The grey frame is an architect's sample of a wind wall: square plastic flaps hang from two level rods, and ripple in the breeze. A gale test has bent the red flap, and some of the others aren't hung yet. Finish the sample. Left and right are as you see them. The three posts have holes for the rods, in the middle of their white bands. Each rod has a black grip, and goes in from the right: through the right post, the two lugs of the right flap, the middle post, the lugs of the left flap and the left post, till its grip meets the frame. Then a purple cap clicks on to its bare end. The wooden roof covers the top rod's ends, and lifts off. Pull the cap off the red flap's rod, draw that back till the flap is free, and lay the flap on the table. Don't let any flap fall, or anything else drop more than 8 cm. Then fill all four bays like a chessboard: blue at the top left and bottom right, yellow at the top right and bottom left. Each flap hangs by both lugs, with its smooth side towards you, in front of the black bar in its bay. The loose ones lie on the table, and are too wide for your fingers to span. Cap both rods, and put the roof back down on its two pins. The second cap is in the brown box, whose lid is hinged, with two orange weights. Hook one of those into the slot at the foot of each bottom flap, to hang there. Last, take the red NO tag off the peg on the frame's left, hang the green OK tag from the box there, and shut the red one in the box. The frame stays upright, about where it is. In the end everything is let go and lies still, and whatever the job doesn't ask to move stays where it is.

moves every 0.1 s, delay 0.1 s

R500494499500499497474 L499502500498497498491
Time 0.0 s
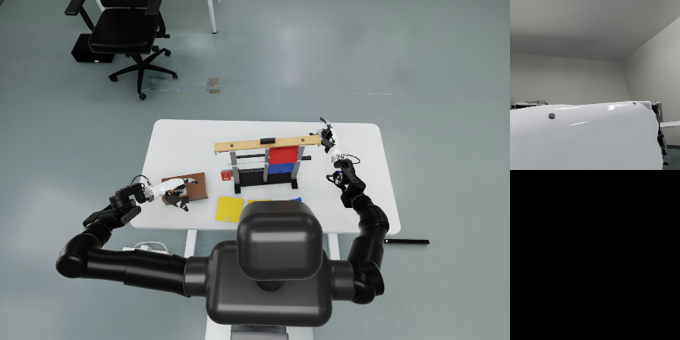C562 R562736429434444550550517585098e598723319 L439749353587542476524508597093e390677282

R500488498500498493474 L498504499497494497491
R501483498500497491489 L497507498496493497500
R501483499500497491500 L498507498495493496500
R502486499501498494500 L498506499496495497500
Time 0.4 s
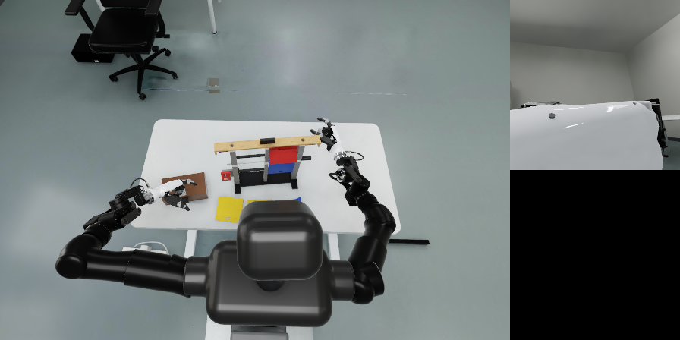C562 R561733428428450548548513586072e602719318 L438750353591537481516511598086e390677282

R502486499501498494480 L498506498496495497491
R500486498500497492479 L498506499496494497491
R501482499500497491491 L498507498496494497500
R501482499500497492500 L499506498496494496500
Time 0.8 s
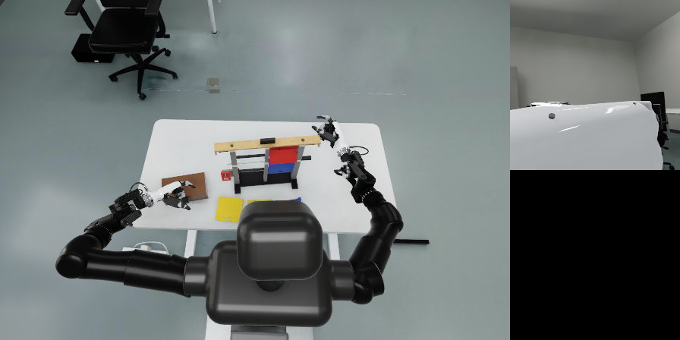C562 R561728427421458545546508588052e605714318 L438752353594532487509515598077e390678282

R502486499501498494500 L499505498496495497500
R501487498501498493486 L499506498496495497491
R500486498500497492486 L498506498496494496491
R500482498500497492495 L498507498495493496500
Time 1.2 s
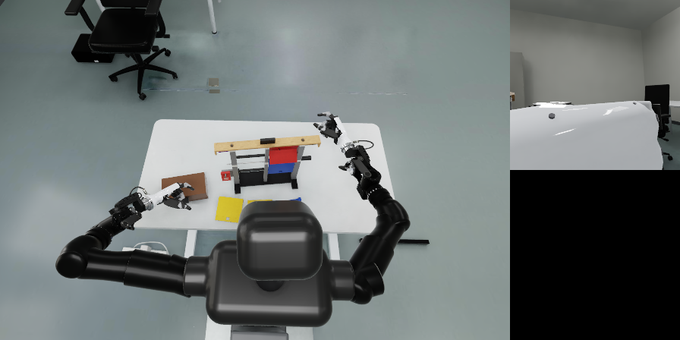C562 R561722427415467541543503590039e608708317 L436754353597526494500521598068e390678282

R500482498501497492500 L499507498495493496500
R500486498501498494500 L500505498497495498500
R499487498500498493500 L499506498496495498491
R498487497500497491500 L498506498495493496491
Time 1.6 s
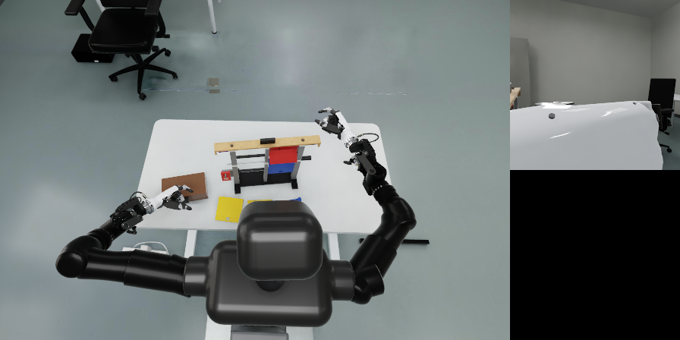C562 R561718426411475539540499592039e610704317 L436756353598522501494525597066e390678282

R498482496501497490500 L497508497495492495500
R498484496500497491500 L499507498495493496500
R496485495500496491500 L499507498495493496491
R494486494500496490500 L498508498494492495491
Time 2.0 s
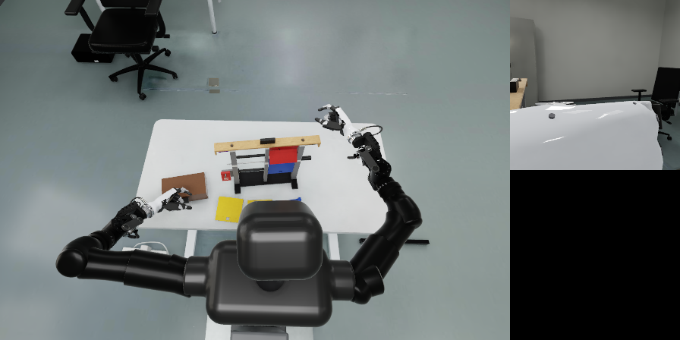C562 R559712424407489534535494594039e611697317 L435759352598515512484533593054e390678282

R493485494500496489500 L498509497494492495500
R495488495501497492500 L499507497496494497500
R494490495501498492500 L499507497496494497491
R492494493500497490500 L498507498494492495491
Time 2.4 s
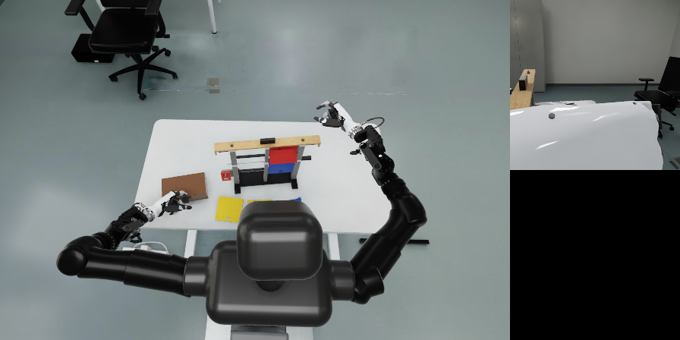C562 R557709422405500530530490595039e611693316 L434761352597511520477539589048e390679283

R489490492500496490500 L498508497494492495500
R492492493500497492500 L500507497495494496500
R491494493500498493500 L500507498496494497500
R490497492500498492500 L499507498495494496500
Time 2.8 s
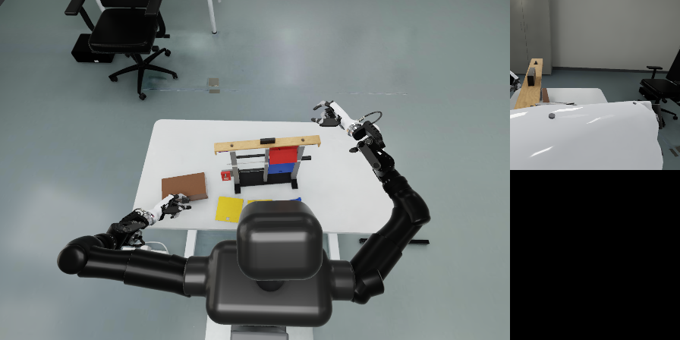C562 R553707419404512526524487596039e611688316 L433763351595506530471547583042e390679284

R488496491500497491500 L499507498495494496500
R488496491500497491500 L499507498495493496500
R492496494500498494500 L499506498496495497500
R492497494500498494500 L500506498496496498500
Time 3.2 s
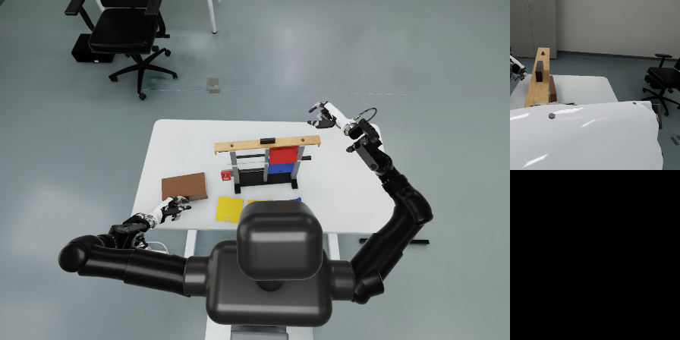C562 R549706415406524522519485597039e610685316 L432766351592503539465554577042e390680284

R490499492500498493500 L499506499496495497500
R487498490500497492500 L499506498495495496500
R488499491500497492500 L499507498495495496500
R488499492500497493500 L499506499496495497500
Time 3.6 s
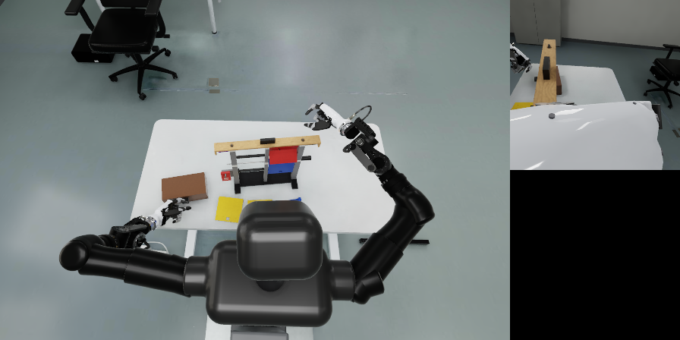C562 R545706412408534519514484598039e609682316 L431768351589501546463560571042e390681285

R487499492499497493500 L499506499496495497500
R487499491499497493500 L499506499495494497500
R486499491500497492500 L499507499494494497500
R486500491500497492500 L500507499495495496500
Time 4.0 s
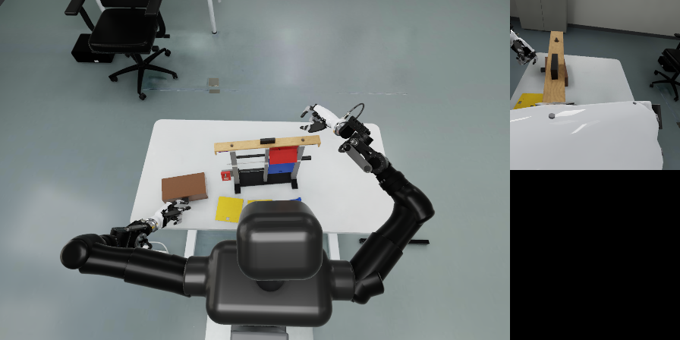C562 R541707409412544516509484598038e608679316 L430770351584501554459566563042e390681286

R487499492500497493500 L500506499496496497500
R488499491500497493500e492485500 L499506499495495497500e499504498
R488499491500497492500e491482500 L498506500495494497500
R486496491501497492500 L496510495493494497500
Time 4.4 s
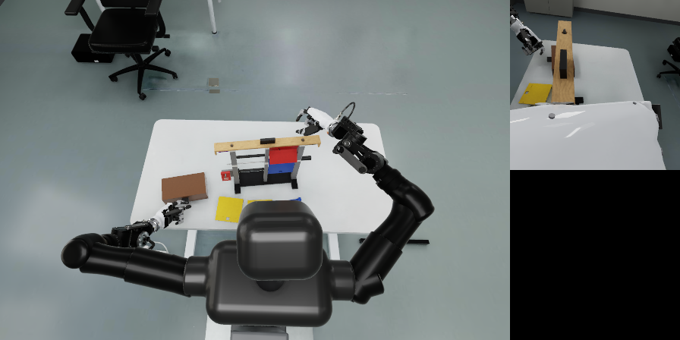C562 R537707406416552513505484599038e605676317 L430771352581499559459571558042e390682286

R485497491500497492500 L498508498494495497500
R487499492499498493500 L500505501496495496500
R488499492500498493500 L500506501496495496500
R487500491500497492500e487481499 L499506501495495497500
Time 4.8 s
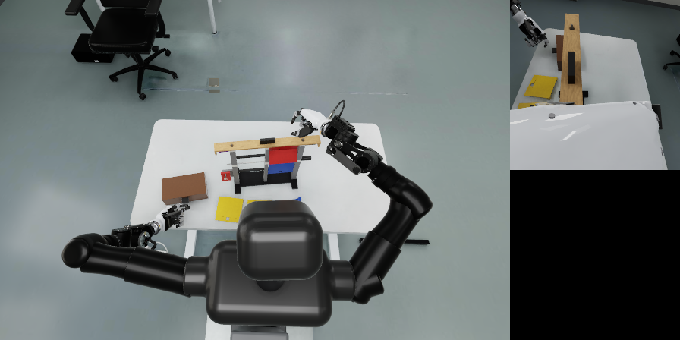C562 R532707402421561510500484599038e602671317 L429774352576500565458577549042e390683287

R486500491500496492500e484477498 L499506502494495497500
R485496492501497492500 L499505502495495496500
R487497493500498493500 L500504502496496497500
R486500493499497493500 L499506502495496497500
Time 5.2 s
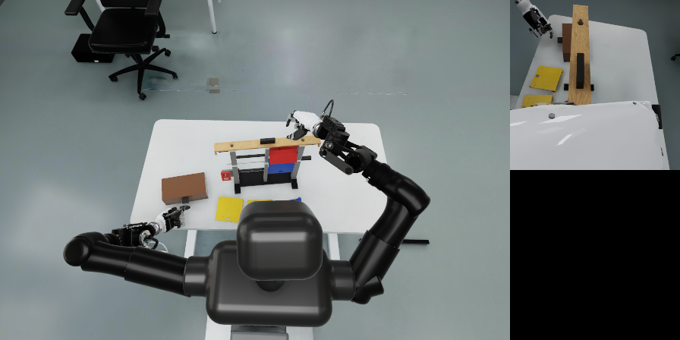C562 R527707399429570507495485599038e595664317 L428776352570502571459583538042e390684288

R486501494500497492500e479482499 L499506503495495497500
R485501495500498491500e475478497 L499505504495495496500
R485497495501498491500 L499506503494495496500
R487498496500498493500 L499504503496497497500
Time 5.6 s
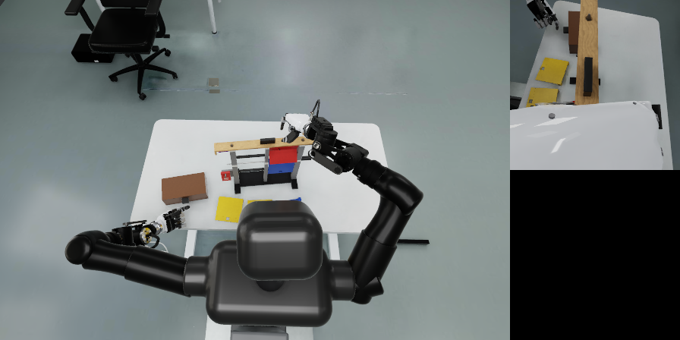C562 R523708397436577504491486599038e589659317 L427779353565504576461587529042e390684289

R489501497500498494500 L500504503497497498500
R489501498500498493500e476485496 L499504504496496497500
R489501497500498493500e473483494 L500504503495496497500
R488497498501498493500 L499503503496497498500
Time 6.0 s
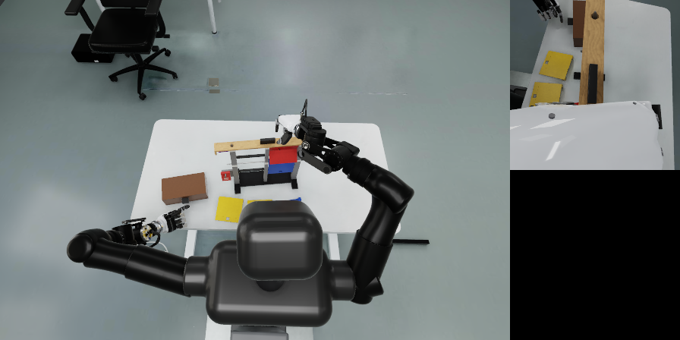C562 R519709395443582502487488598038e581655317 L427781353561506579463590522042e390685291

R489499498500498494500 L499503503497497498500
R491501498500499495500 L499503503498497498500
R493501498500499496500e480490493 L500503502498498498500
R496500499e482488491 L500505502496497498500
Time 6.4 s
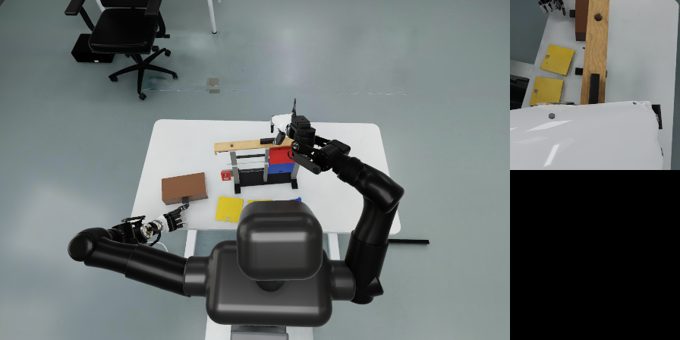C562 R515710394449586501484490598038e575652316 L426782354557508581465592516042e390685291

R498496501 L499505503495496497500
R499498500 L499504503496496497500
L499503503497497498500
Re490494493 L500504502496497498500
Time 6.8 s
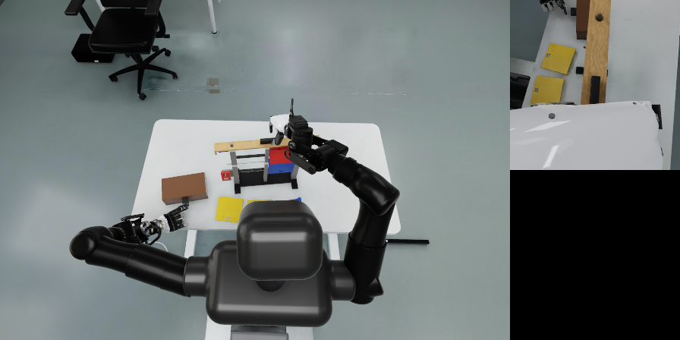C562 R514709394451587501483489598038e570650314 L426784355553511584468594508042e390686293

Re488492492 L499504503496497498500
R499498500 L500502503498498498500
R499499500 L500502503498498498500
L500503502497497498500
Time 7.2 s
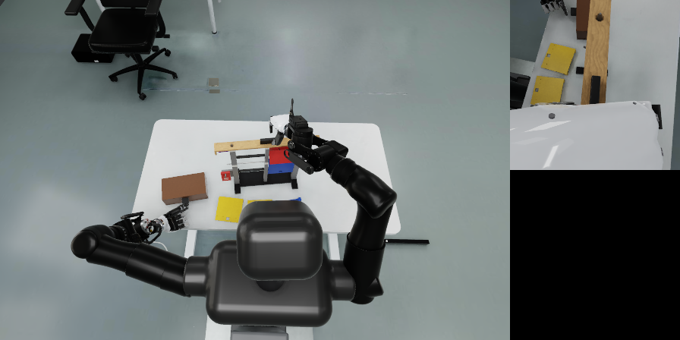C562 R514709394451587501483490598038e567648312 L425785356550513586471596502042e391687294

L499504502497497498500
Re493496496 L499504502497497498500
Re492496495 L499504502496497498500
L499504502496497498500
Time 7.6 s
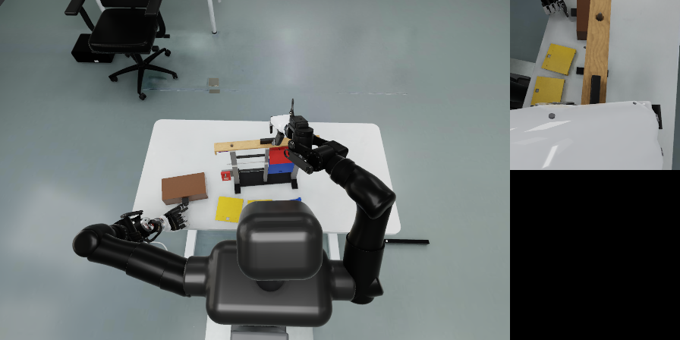C562 R514710394451587501484490598038e567647311 L425787356546516587474597496042e391687295

L499504503497497498500
L500503502498498498500
hold
hold
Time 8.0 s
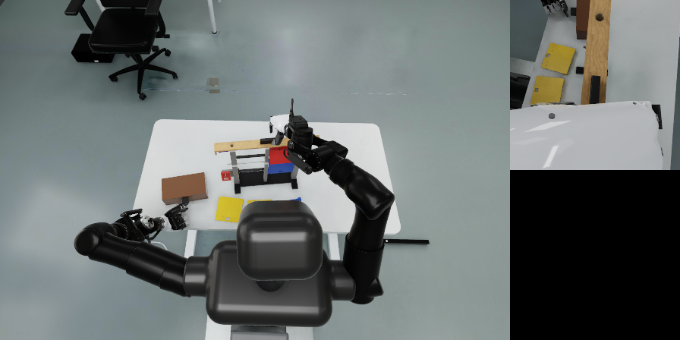C562 R514709394451587501483489598038e566647311 L424788357544518588476597492042e391688296

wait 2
L499499506
L499498512
L498497516501500501500
L499497514
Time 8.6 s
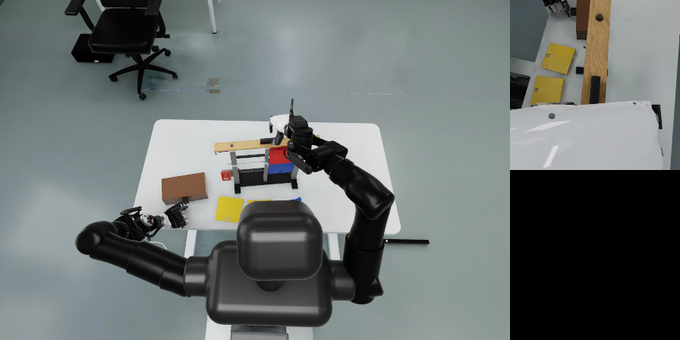C562 R514709394451587501483489598038e566647311 L424787360544518588477597492042e392688297

L500492509502501503500
L500487506503501504500
L501484505503501503500
L500483504503501504500
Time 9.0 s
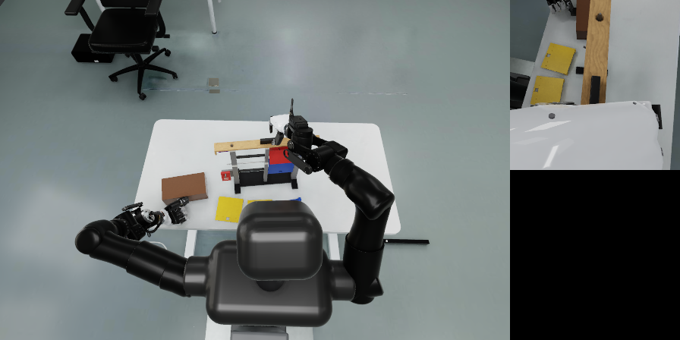C562 R514709394451587501483489598038e566647311 L424784363544518588472596495041e392686296

L500486503503501503500
L500485505503501503500
L499485507503501504500
L499484508504501504500
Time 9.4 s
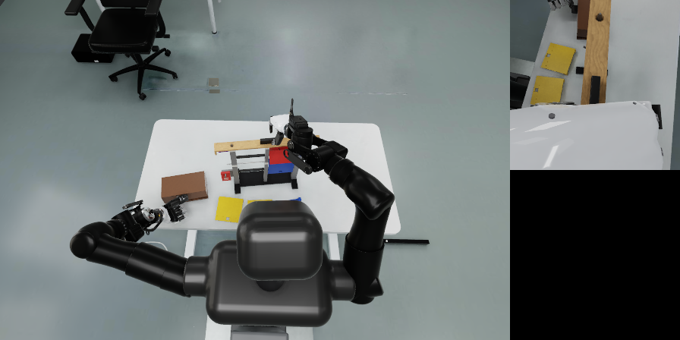C562 R514709394451587501483489598038e566647311 L424779364544517588468595497041e391684294

L500484508504501503500
L500486507503500503500
L500486508503501503500
L500486509503501504500
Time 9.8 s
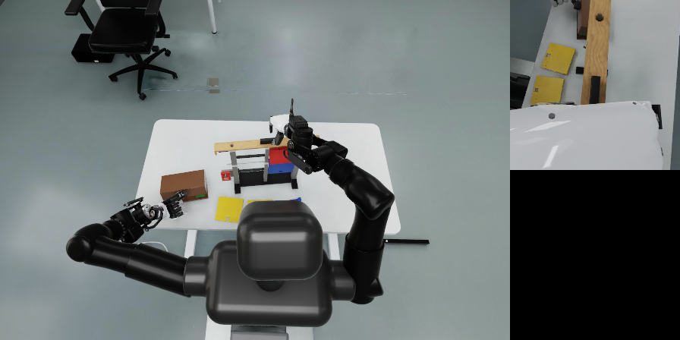C562 R514709394451587501483489598038e566647311 L424774366544517588464593501041e391682292

L499486511504501504500
L499486511504501504500
L499487509503501503500
L500488510503501503500
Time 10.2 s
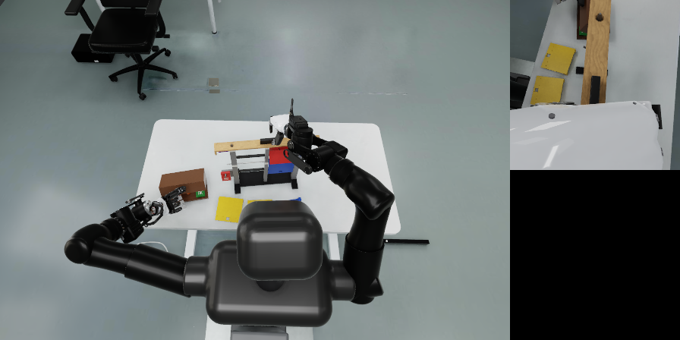C562 R514709394451587501483489598038e566647311 L423770370545516588459591505041e391681291

L499489511503501503500
L499489513503501504500
L499489513504502504500
L500490512504502503500
